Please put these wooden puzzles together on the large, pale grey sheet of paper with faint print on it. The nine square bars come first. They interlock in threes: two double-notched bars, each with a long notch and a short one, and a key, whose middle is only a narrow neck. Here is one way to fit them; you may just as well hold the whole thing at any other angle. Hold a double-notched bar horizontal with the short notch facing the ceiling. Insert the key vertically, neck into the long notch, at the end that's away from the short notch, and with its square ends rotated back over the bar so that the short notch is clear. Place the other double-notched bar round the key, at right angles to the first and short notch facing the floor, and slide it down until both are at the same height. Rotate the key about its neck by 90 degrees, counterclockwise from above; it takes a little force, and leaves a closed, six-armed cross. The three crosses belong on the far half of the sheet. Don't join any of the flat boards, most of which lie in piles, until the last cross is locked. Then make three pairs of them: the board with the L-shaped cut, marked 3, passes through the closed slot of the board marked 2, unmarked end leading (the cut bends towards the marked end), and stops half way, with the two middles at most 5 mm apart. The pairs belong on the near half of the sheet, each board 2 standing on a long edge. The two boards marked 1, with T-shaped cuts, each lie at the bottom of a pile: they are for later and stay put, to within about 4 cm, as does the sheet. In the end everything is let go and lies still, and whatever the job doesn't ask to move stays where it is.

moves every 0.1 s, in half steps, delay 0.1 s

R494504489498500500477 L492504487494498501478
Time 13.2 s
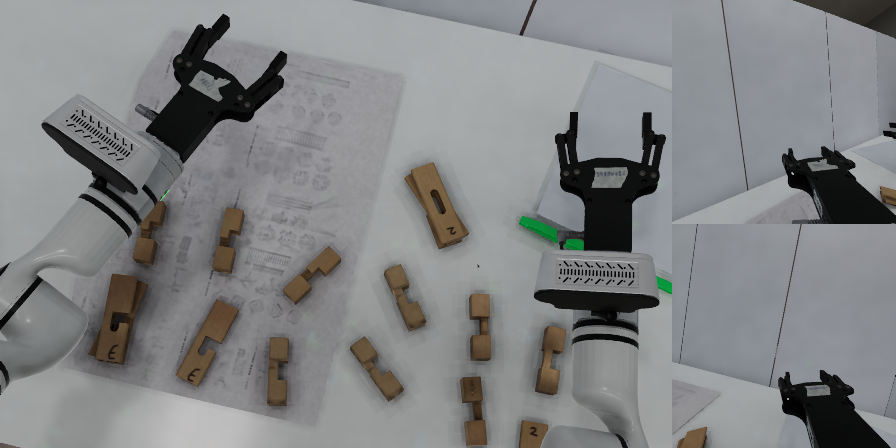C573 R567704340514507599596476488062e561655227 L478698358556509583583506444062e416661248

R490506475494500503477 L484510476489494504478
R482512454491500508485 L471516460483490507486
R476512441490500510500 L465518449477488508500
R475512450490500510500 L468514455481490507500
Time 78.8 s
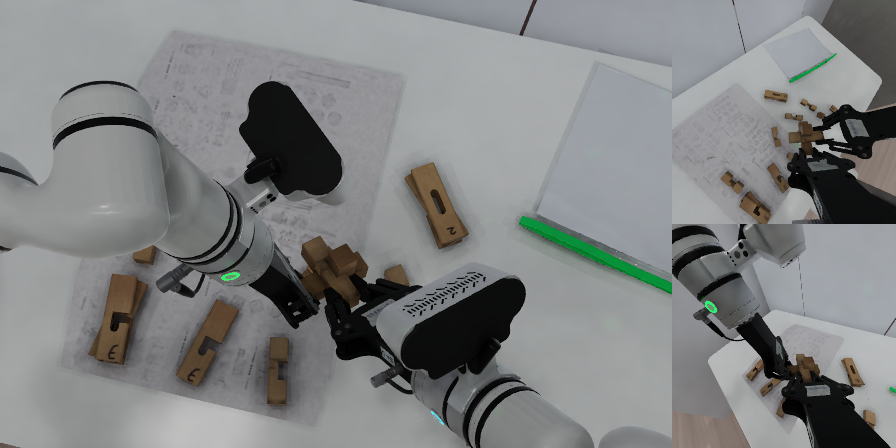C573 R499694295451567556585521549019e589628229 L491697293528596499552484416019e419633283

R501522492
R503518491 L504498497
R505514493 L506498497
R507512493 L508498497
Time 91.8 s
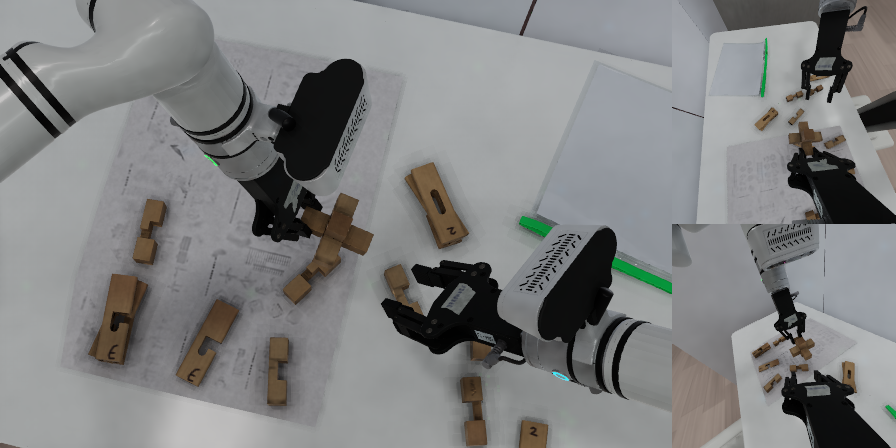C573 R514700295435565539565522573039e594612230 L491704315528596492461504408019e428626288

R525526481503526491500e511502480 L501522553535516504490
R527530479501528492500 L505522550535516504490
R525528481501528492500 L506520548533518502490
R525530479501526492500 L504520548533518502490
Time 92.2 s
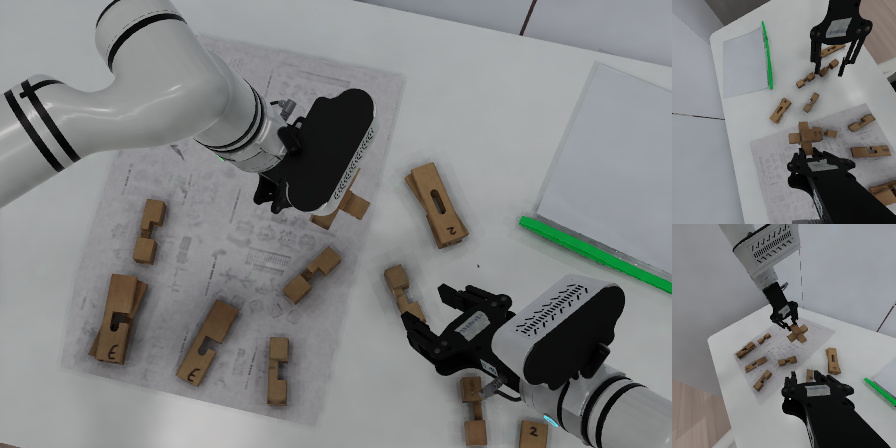C573 R520705292448568552580517558039e596613226 L492708326526596514450525417019e426628287

R523530480501526494500 L503522550533516502490
R523530480501528494500 L504524548533516502490
R523530480499528494500 L504526548533516502490
R521530480499526492500 L506528546533518502490
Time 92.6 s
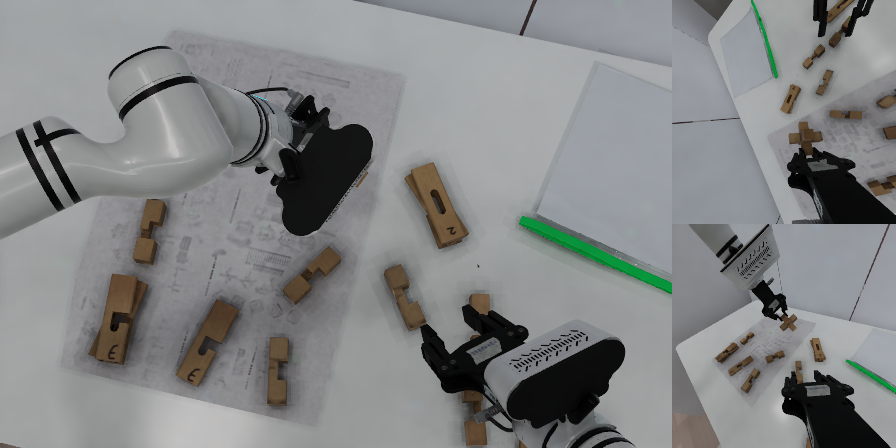C573 R525711289463570561590512541039e595619223 L492712338527590534440543432019e425632285

R523530482501526492500e488570453 L504532548533518504490
R521530482501526494500e485582438 L504536548533516502490
R524530486501532496500 L503546540529514503490
R524528488501530494500 L500556533523512502490
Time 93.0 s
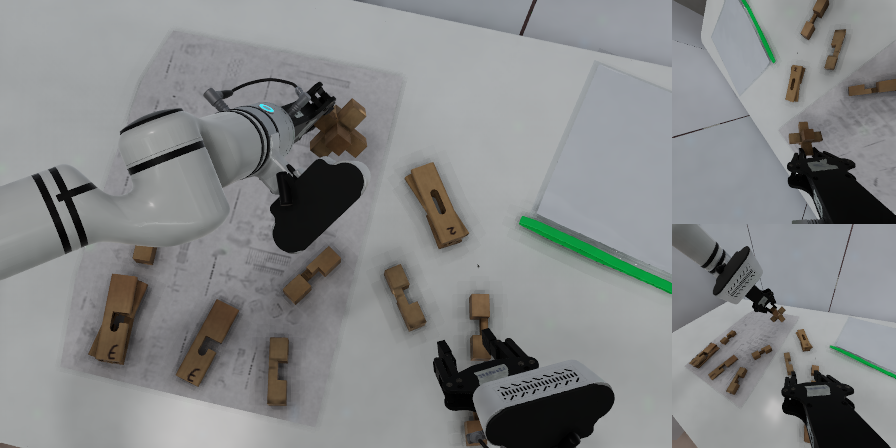C573 R530717286479571567597506524039e592632216 L493718349530580552431556453019e424638281

R524532486501528494500 L500550514510506500490
R526534487501528492500e455572437 L498540500
R522538488501524492500e452566435 L502520498
R522536496501524496500 L500508498
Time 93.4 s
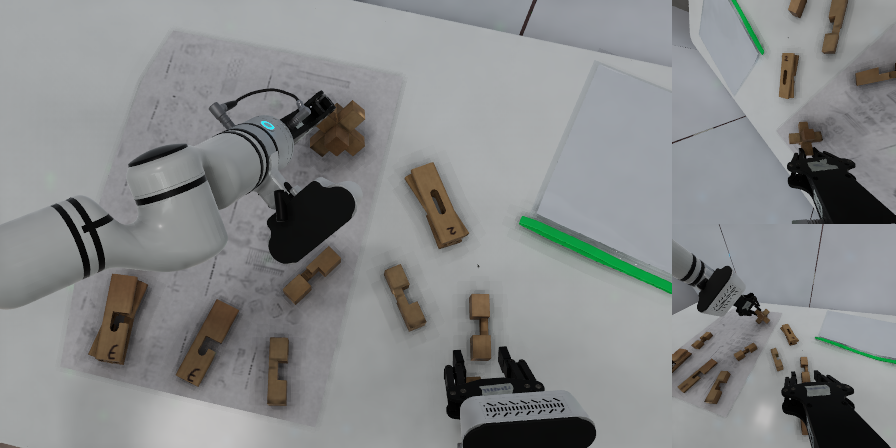C573 R535723284496571571600501505039e585645207 L493726351532576556430559460019e426642278

R515530504500512498500 L498502500502500500514
R505522507e480518477 L500500500502500500513
R503510508e486512478 L500502498500500500511
R504506501
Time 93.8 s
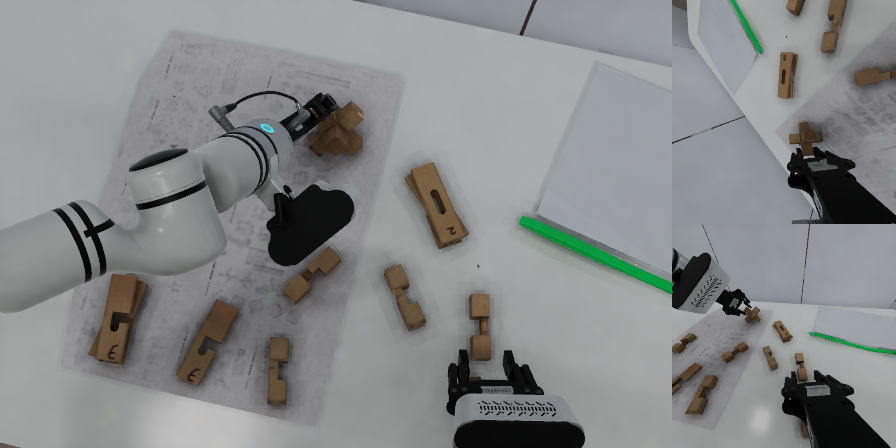C573 R536728284501571571600500498039e580651202 L493727351532576557430559460029e426643278

R504502501 L497486492
L492474487
L484466466495506505500
Re490508479 L479466447488512510500
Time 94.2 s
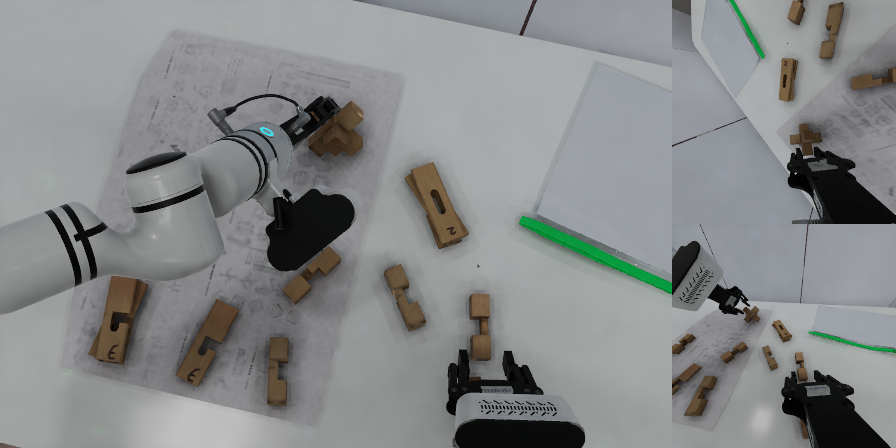C573 R537729284502571571600500497039e579651200 L493724348532577555429558460030e424642278

Re487510474 L485474460489512508500
L485484460488514510500
L484490442482520513500
L489490459490514510500
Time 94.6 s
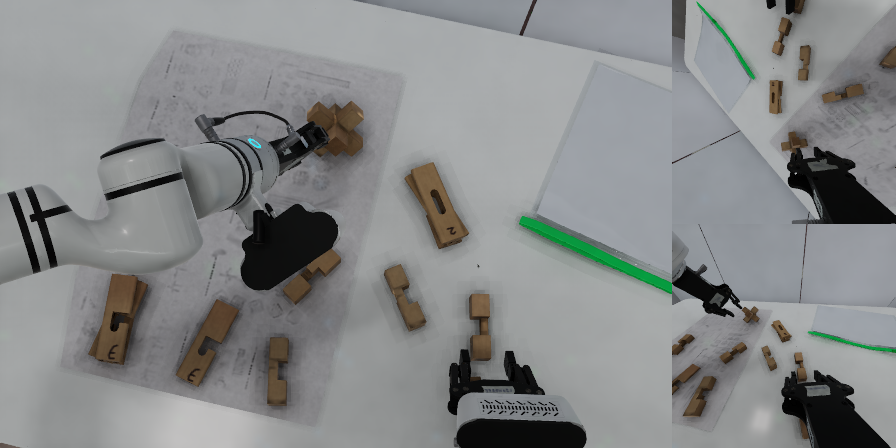C573 R537729284502571571600500497039e578652198 L490721337531585543421548462030e418636282

L488494464488514510510
Re488508480 L486500442480522516510
Re486508478 L487498437479524518506
L487500437479522518500
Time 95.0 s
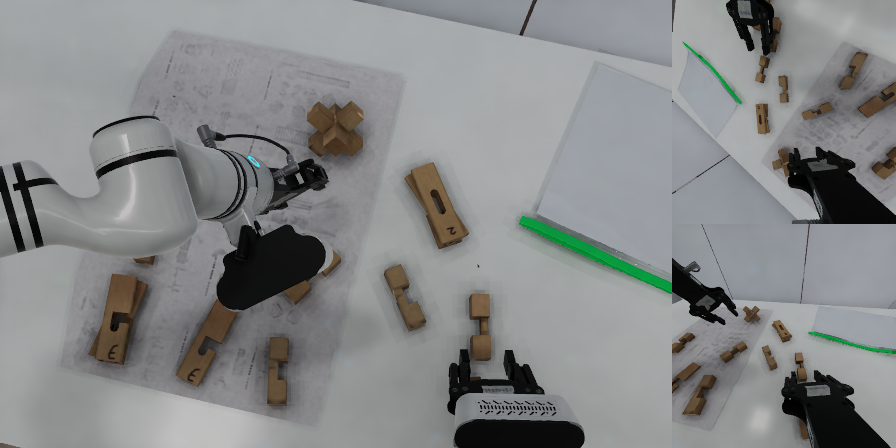C573 R537729284502571571600500498039e577653196 L488720325528592527412536469039e418630285

L487502437478522516500
L485504438476524516500
L485506438477522518500
L491506435477522518500
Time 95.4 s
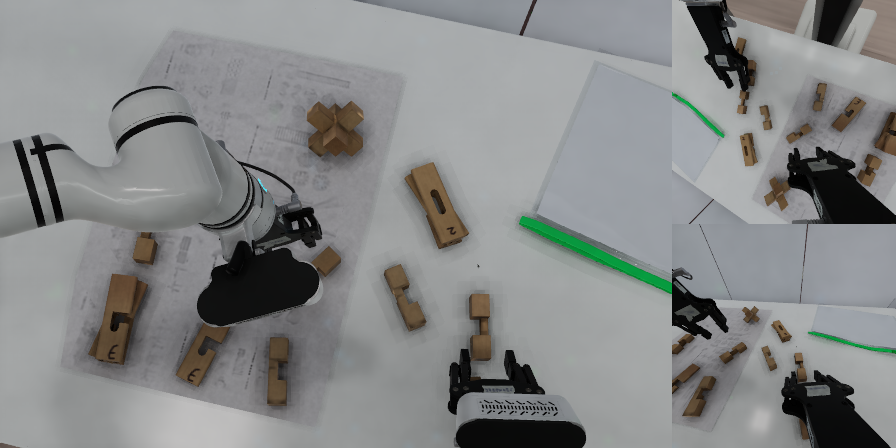C573 R537729284502571571600500497039e576653195 L486721311519598506404520480039e423627287

L492508432476524516500
Re490506488 L491510439480520514500
Re489506486 L493508459488512510500
L494510466489510508500
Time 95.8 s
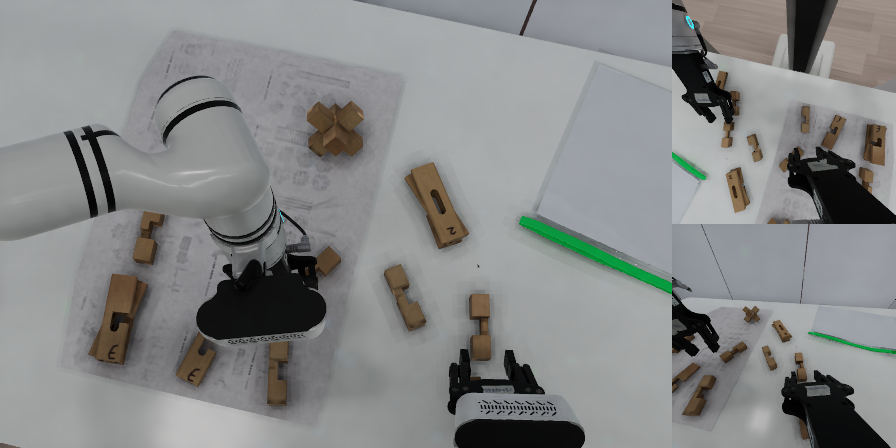C573 R537729284502571571600500497039e576653194 L484723298509599489401508493039e431626288

L495510468489510508500
L495510470489510508500
L498508476491508506500
L497508482495506505500
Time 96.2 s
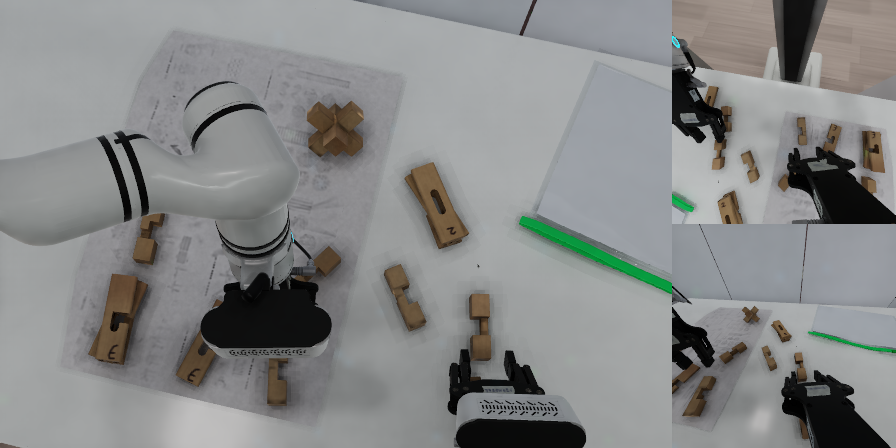C573 R537729284502571571600500497039e575654193 L483724292503598481400503501039e436627287

L498504488497504505500
L499508492
L499512496
L498516498
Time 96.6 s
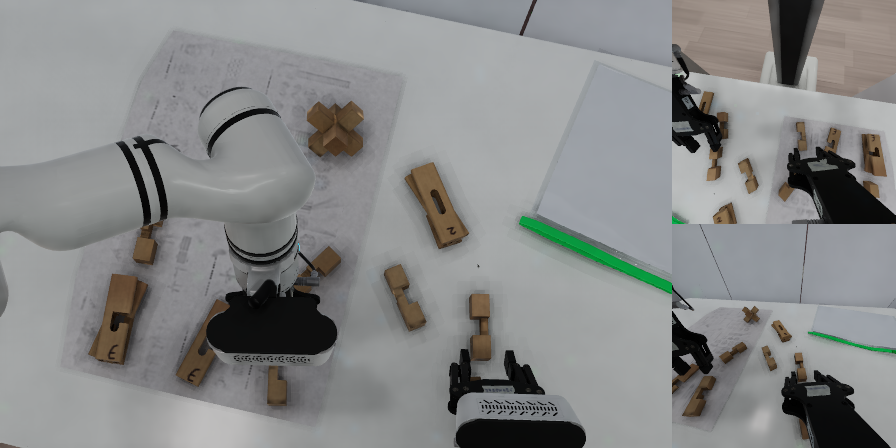C573 R537729284502571571600500497039e575654193 L483726290500598479400501503039e438628286

L496518499
L498512498
Re492504491 L498506500
Re492504491
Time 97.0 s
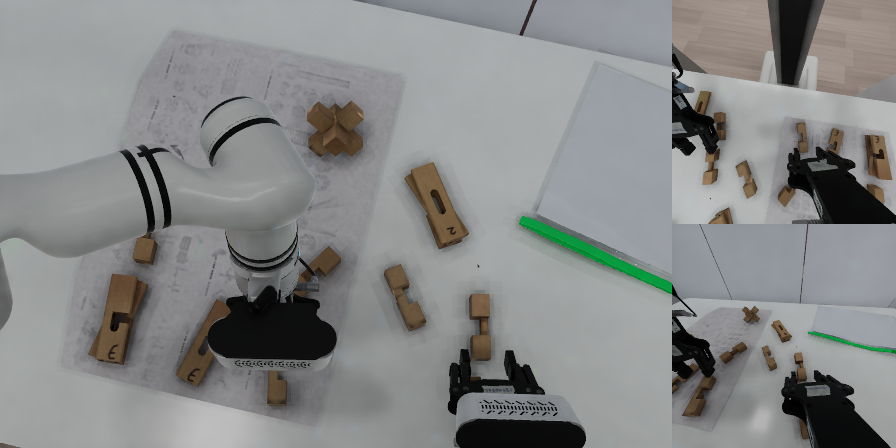C573 R537729284502571571600500497039e575654193 L483728289500598479400501503039e439630286

hold
hold
hold
hold
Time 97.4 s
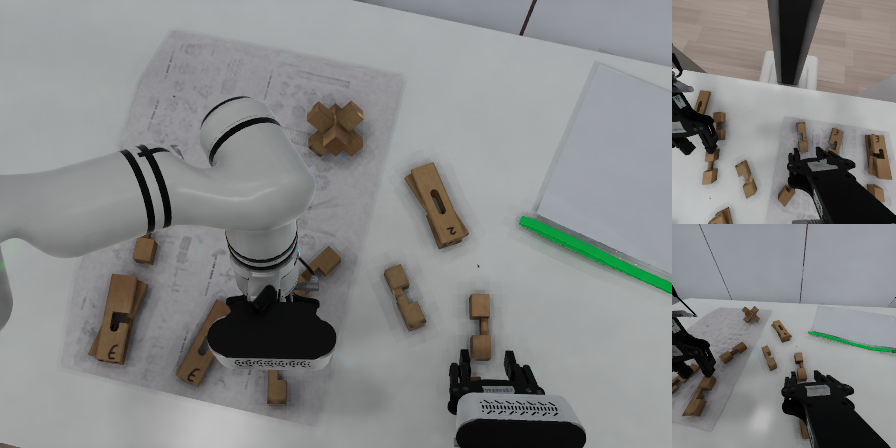C573 R537729284502571571600500497039e574654192 L483728290500598479400501503039e439630285

hold
R499512508 L502514498
R500524512 L501526496
R502526514 L501528494
R502520512 L501522496
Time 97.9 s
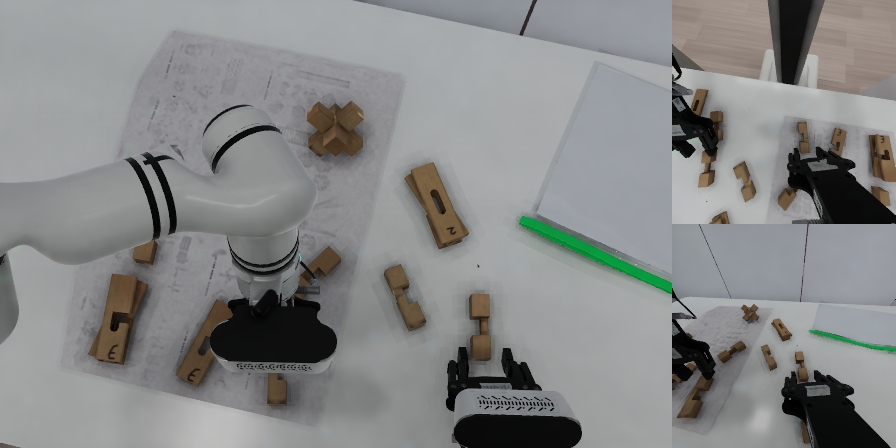C573 R537732286502571571600500497039e573655193 L483731289500598479400501503039e440631284

R500514510 L502518498
R500512510 L500516498
R500512510 L498514498
R502510510 L500512498
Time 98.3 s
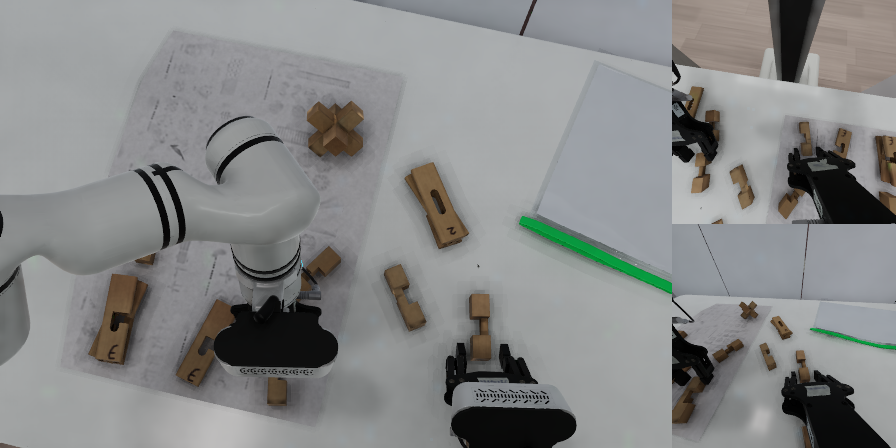C573 R537735287502571571600500497039e572656194 L483735289500598479400501503039e441633283

R501508508 L500512498
R501506508 L500512498
R499504506 L500508498
R499502504 L500504498
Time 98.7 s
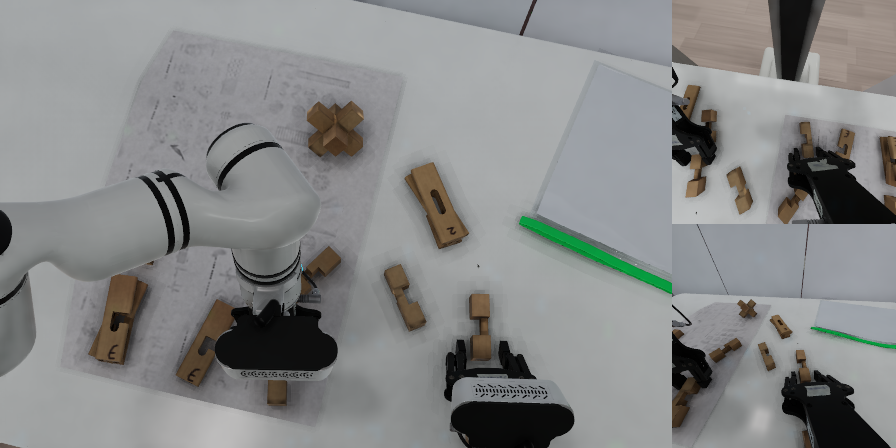C573 R537737288502571571600500497039e571657195 L483737289500598479400501503039e442634282

R498502502502500498460 L500502500500500500461
R500500502502500498460 L498502500500500500461
R500502500500500500473 L500500500500500500474
R502502498498500500482 L500500500500500500482
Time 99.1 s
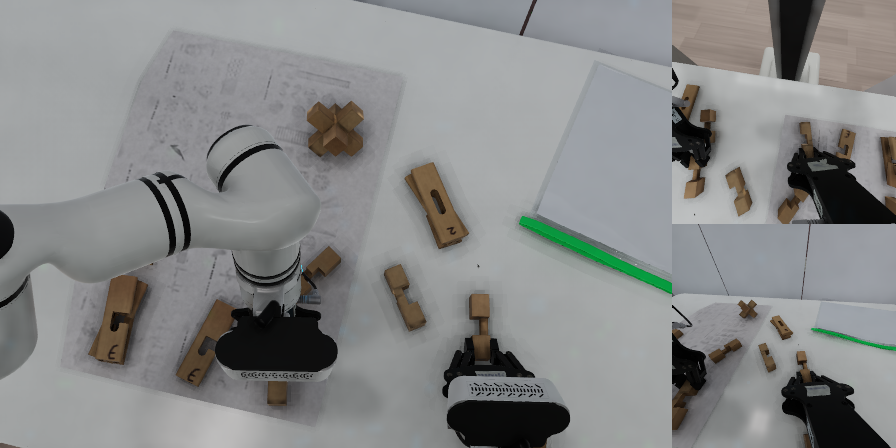C573 R537737289502570571600499497019e570657195 L483738288500598479400501503019e442634282

R502502498498500500482 L500500500500500500482
R502502498500500500481 L500500500500500500482
hold
hold
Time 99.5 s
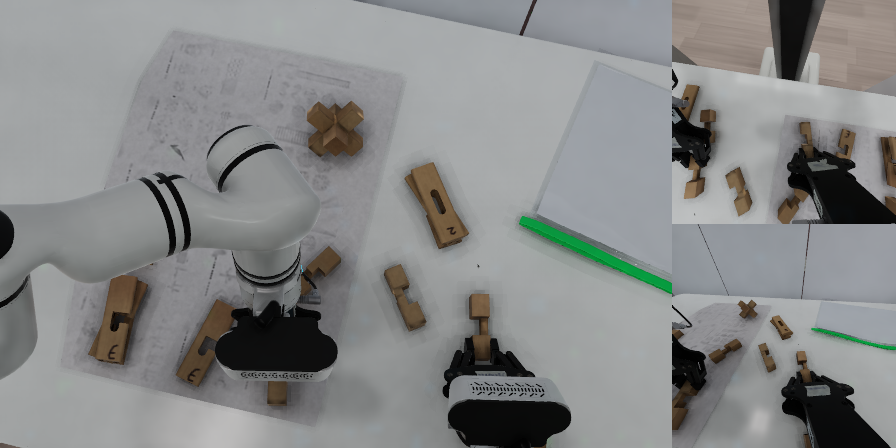C573 R537737289502570571600500497019e571657195 L483738288500598479400501503019e442634282

hold
hold
R500484500
R500468500
R490442502493506509490
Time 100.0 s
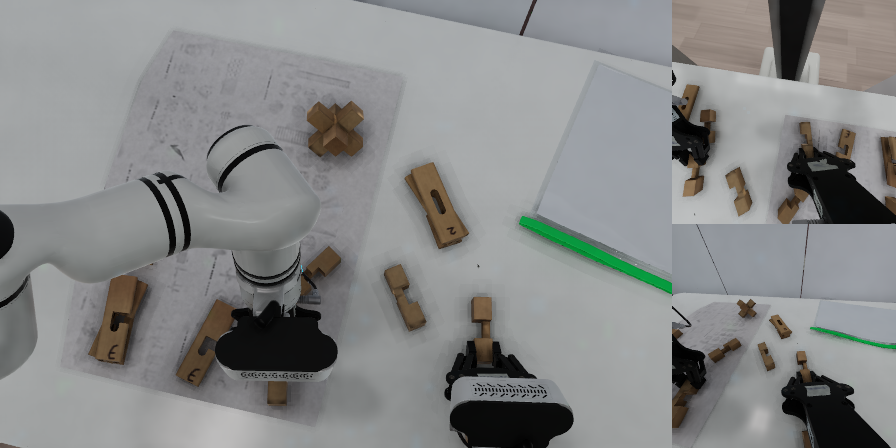C573 R538736288503571570600499497019e572656196 L483738288500598479400501503019e442634282

R480426501487510518490
R477418508488514522490 L500484500
R479426508486516525490 L500470500
R479434506482518525490 L500448502507502491490
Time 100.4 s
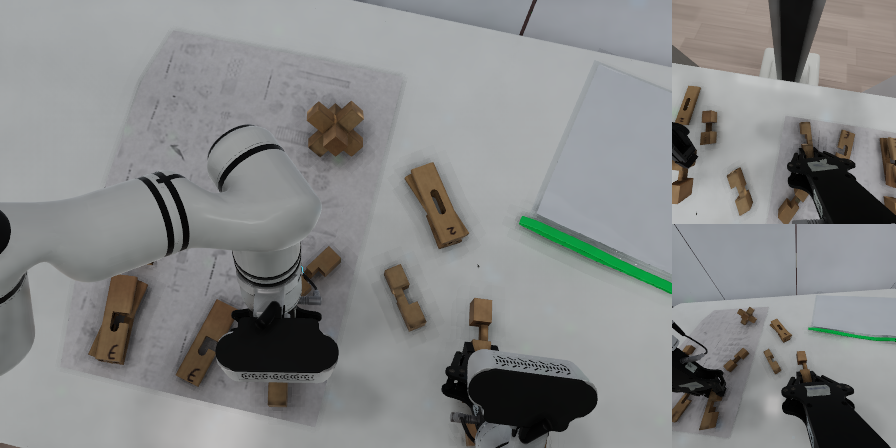C573 R534725285498580560598512487019e576653201 L483736288500598479400500503019e440634283

R481434509484518525490 L503434504513502480490
R479434510484518525490 L499434504520504472490
R483438507484518525490e513478553 L499442506523504470490
R483438509484518523490 L500446500523504470490
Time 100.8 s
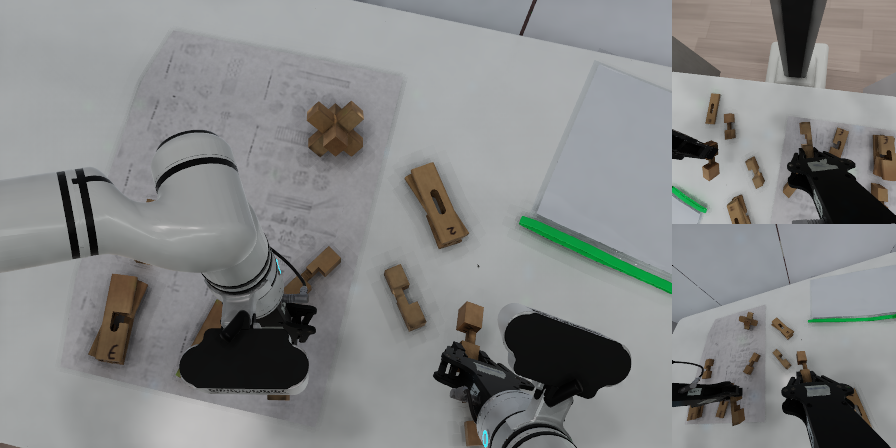C573 R529715283489588547592527471019e579650211 L484724289514598489401515504019e424630286

R485440507484518523490 L500448500523502470490
R483442507484520525490 L502448498521502470490
R485444507482520525490 L500450498521502470490
R485446507482520523490 L500452500523502470490
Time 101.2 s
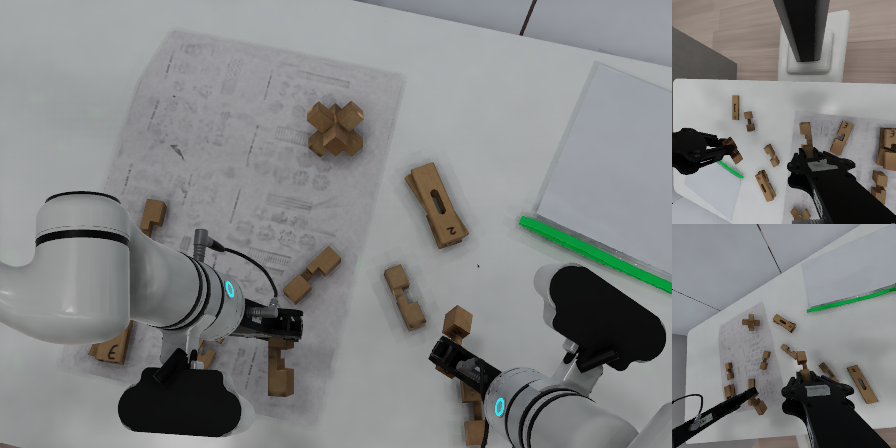C573 R525705281478591535581537454019e580646219 L486714289535593505407535510019e405628281

R487448508482520523490 L500454498521502470490
R485450505482520525490 L499454496521502470490
R487452504482522525490 L498456498521500470490
R484452503480520524490 L497458496519500470490
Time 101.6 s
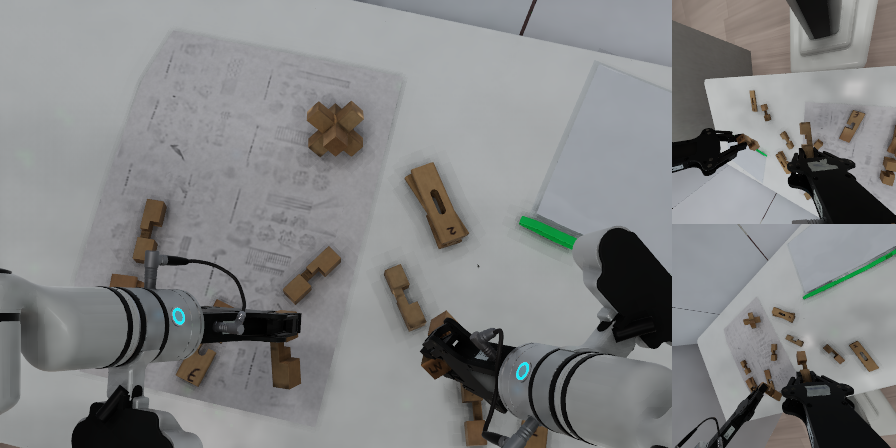C573 R520696279465591524566542437019e581643224 L487704289555581519417552520019e389630269

R484454503480520524490 L500458498521500470490
R484454503482520525490 L498458498521500470490
R484454501480520526490 L497460496519500470490
R484454501480520526490 L496462499519498470490
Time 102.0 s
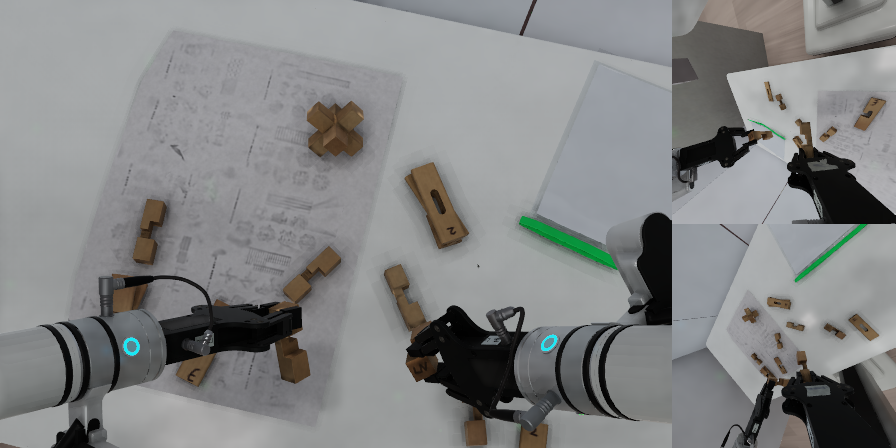C573 R516687278451586515548541423019e581641226 L488694289572563530431565531019e378631252

R482454501480520526490 L496464499519498470490
R482454501480520524490 L498464498519500470490
R482454501480520524490 L500462500521500470490
R482454499480520526490 L500462500521500470490
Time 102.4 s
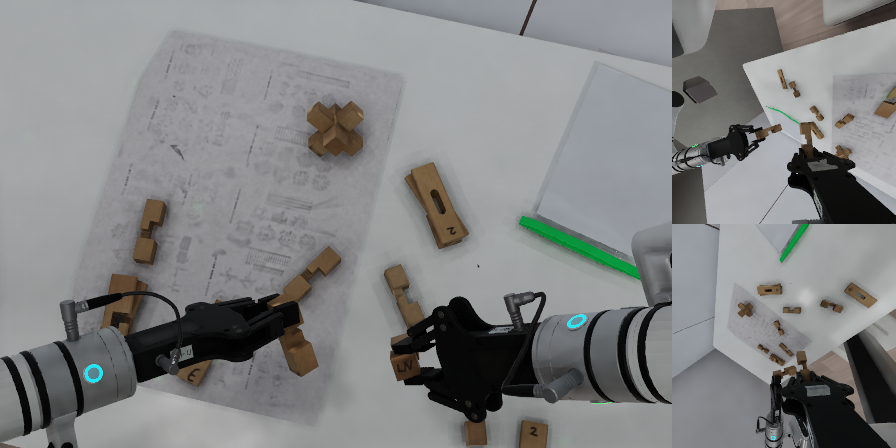C573 R512678276437577509530534411019e581641227 L488685289584540537446573542019e374632238

R484456499478520526490 L500462500521500470490
R482458499478520526490 L500462500521500470490
R482458499480520526490 L500462500521500470490
R480458499480520526490 L500460500521500470490
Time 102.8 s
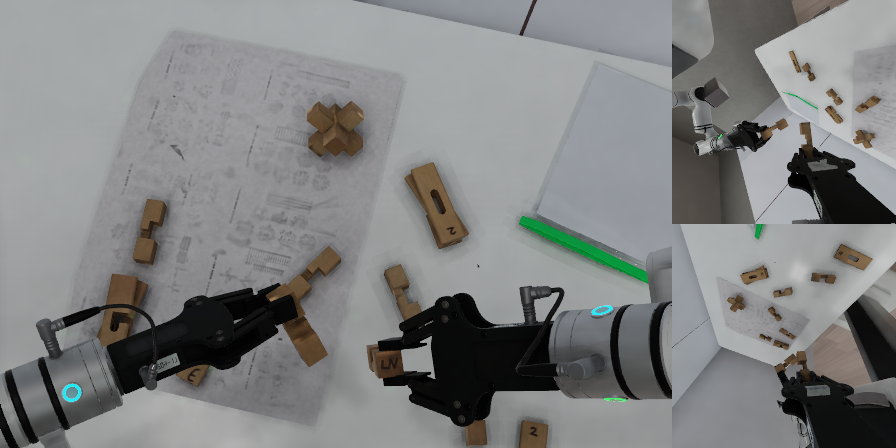C573 R507669274425566507512523403019e581642226 L488676289590514541463575555019e375636230

R480456501478520526490 L502460502521500470490
R480456501478520528490 L502460502521500470490
R482458501480520528490 L502458502523502470490
R482458501480520526490 L504456501523502470490
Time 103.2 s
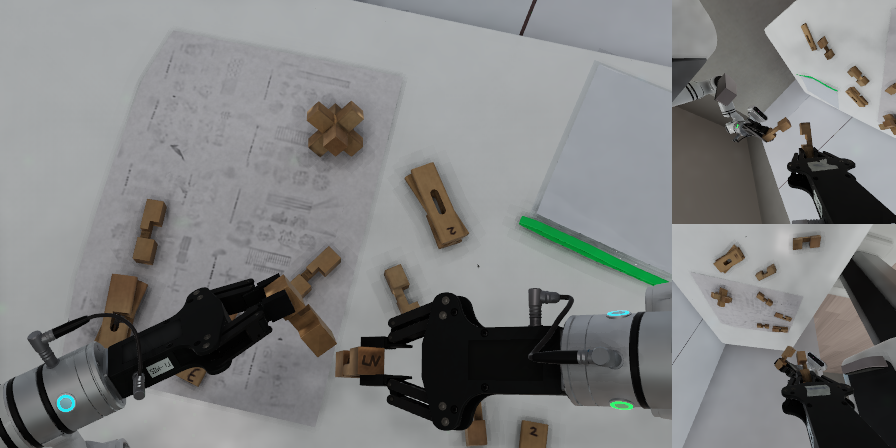C573 R503660273414551508495507400019e579645223 L489668288591488541480572567019e381644228

R480458501480520526490 L505458503523500470490
R480458501480520526490 L504458501523500470490
R480458501478520526490 L504458501523502470490
R481464509480518526490 L504456501523502470490
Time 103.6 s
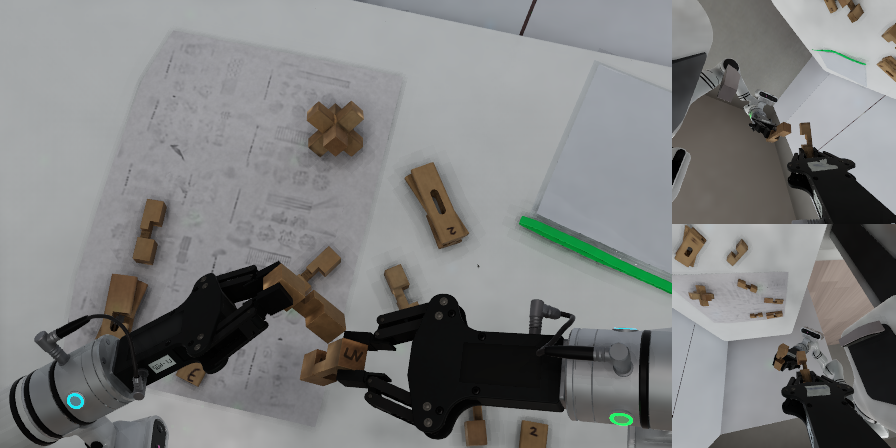C573 R499651273408536513482488402019e577649218 L489659288586462536495562578019e391653231

R482470515484518523490 L506458501521502470490
R491486518490510514490 L506470499515502479490
R498498514 L506482501510502486490
R501506516 L502486502508500490490
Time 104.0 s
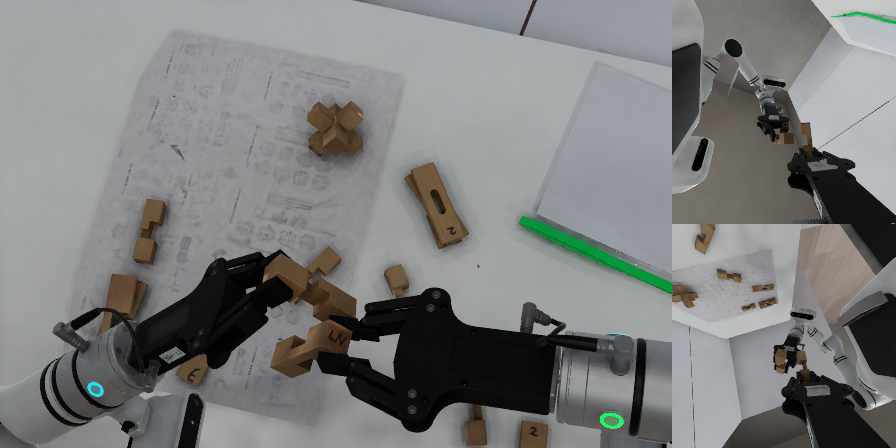C573 R496647275405525518476475406019e574652215 L489652288578444528506552585019e401659237

R501506516 L502488502507500491490
R500506512 L502490502505500493490
R499504508 L502494502
R499502504
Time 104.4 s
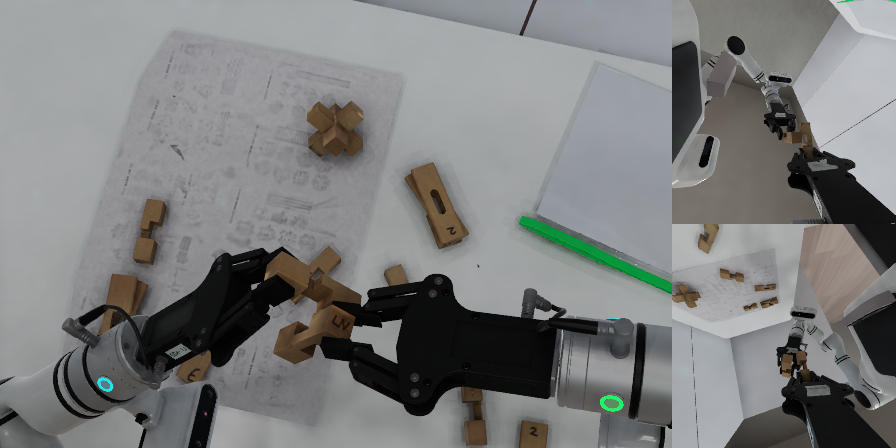C573 R497648277405525518476475406019e574652216 L490650288575439526509548587019e406660239

hold
hold
R497506509502502498490
R498510514
R498508514
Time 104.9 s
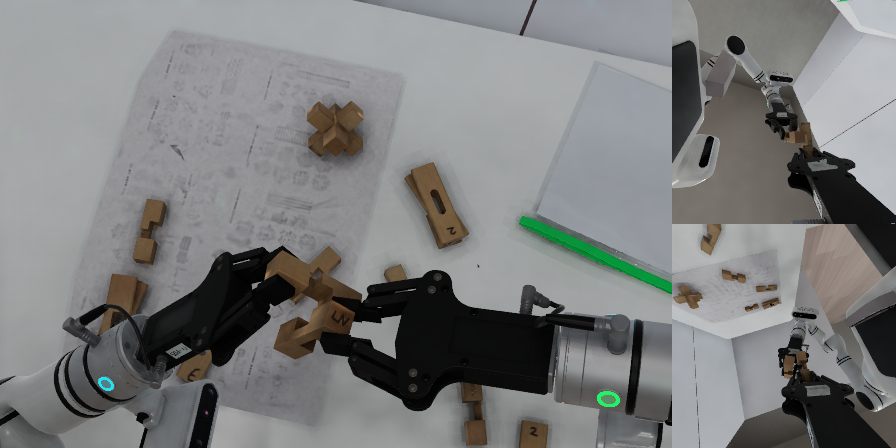C573 R497649278405526519475475406019e574652217 L490650288575439526509548587019e406660239

R501508516
R504502511502500498490
R505496507
R507496507500500500490
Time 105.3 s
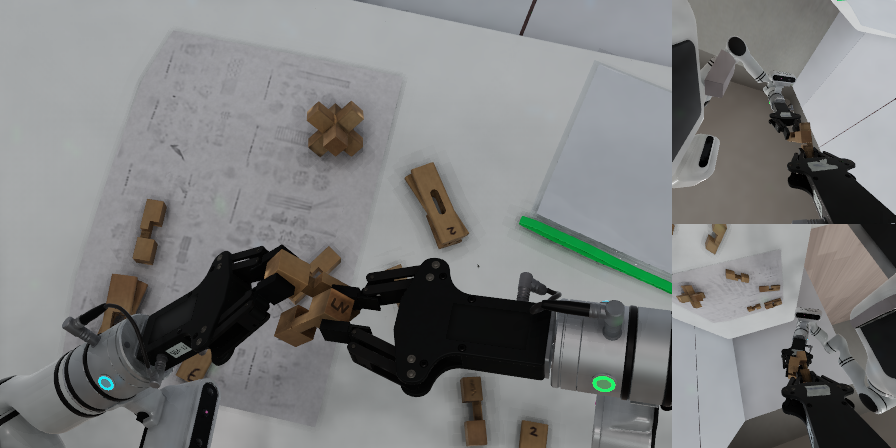C573 R497650280405526519475476406019e574652218 L490649288575439526509548587019e406660239

R507494507496500503490
R505496507492498503490
R503498508490496504490
R503500508489494504490
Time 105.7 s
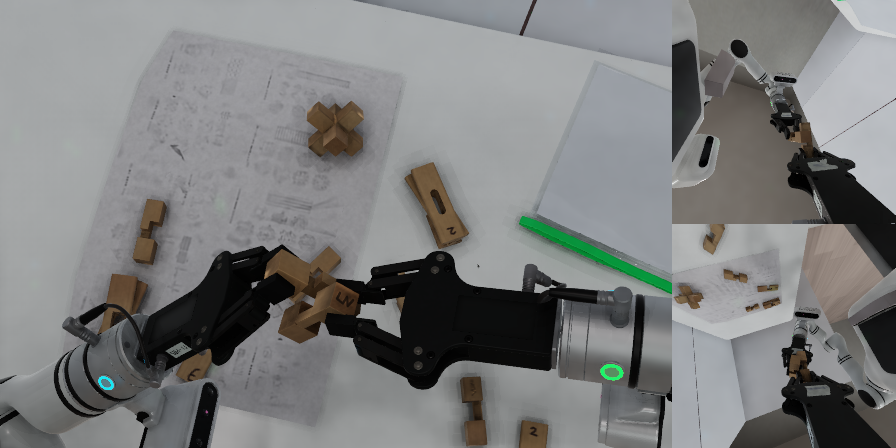C573 R498649281405525516477473407019e574650221 L490649288575439526509548588019e406660239

R503500508487494504490
R503500508487494504490
R504502510487492506490
R504502510487492506490
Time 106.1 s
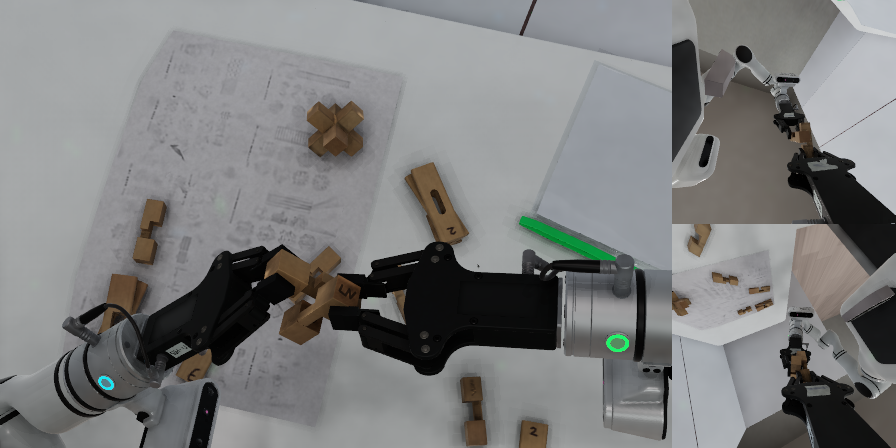C573 R498649282403523509483463408019e574648226 L490649288575438526509548588019e406660239

R504502510487494504490
R504502510487494504490
R502502510487494506490
R499504508497488507490
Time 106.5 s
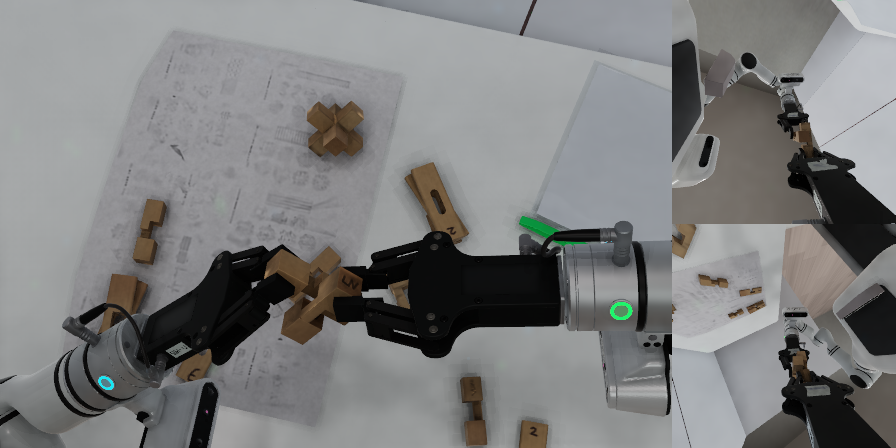C573 R498649283402520502489455412019e574644232 L490649288574438526509548588019e406660239

R497504505508484509490
R499506508505488505490
R502508510502494502490
R505508507497504496490
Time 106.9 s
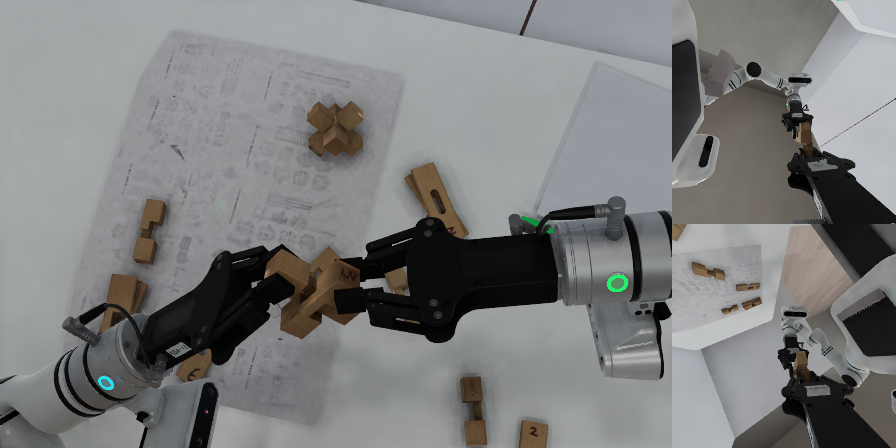C573 R498650285401515494499458409019e572640238 L490649288575439526509548588019e406660239

R507510503493510493490
R507510503495510495490
R505508507493510495490
R505506505495506497490
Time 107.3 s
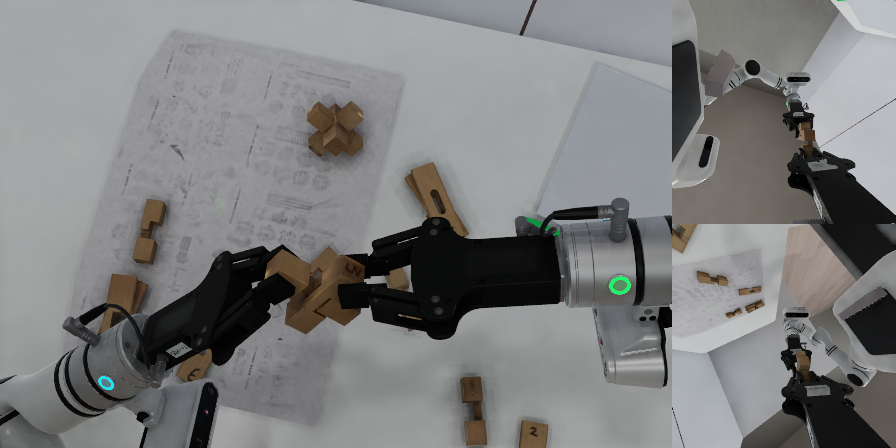C573 R499651286402518498493454412019e572641236 L490650288575439526509548588019e406660239

R502504502
R502504502
R502504502
R502504502
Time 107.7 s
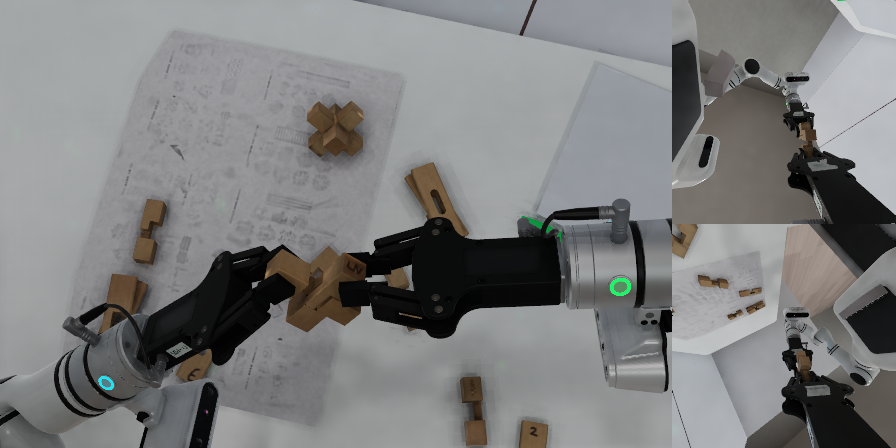C573 R499652286402518500492453412019e573642235 L490650288575439526509548587019e406660239

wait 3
R502502500500500500514
R500502500500500500513
R500500500500500500511
R498496500
R498496498
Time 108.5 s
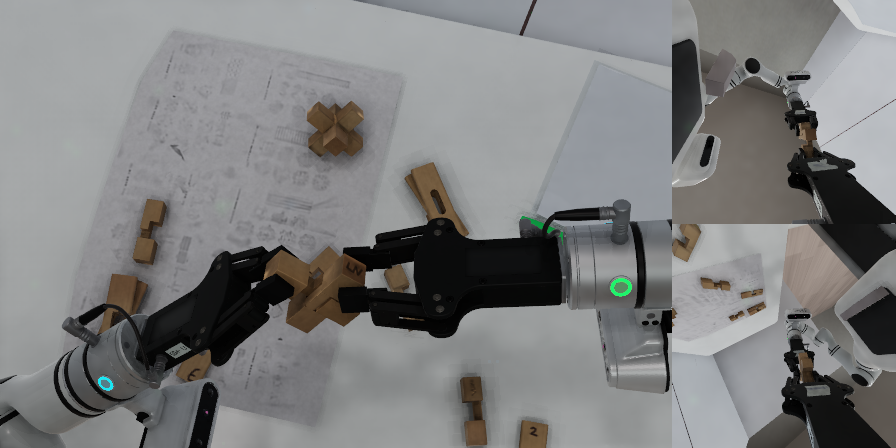C573 R499653286402519500491453412031e573642235 L490649288574438526509547588019e406660239

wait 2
R514496500
R530492499
R539504501509496494500
R539514501518488489500
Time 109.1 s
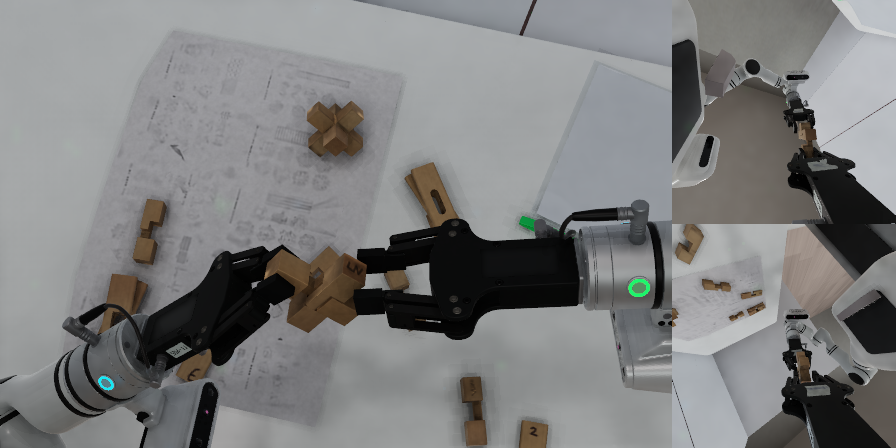C573 R503652286402519499492455411031e574640236 L490649288574438526509547588019e406660239

R529524503524484484500
R519528503526482483500
R512532500526482483509 L501500504498498502490
R512532500526482483509 L501500508496496503490
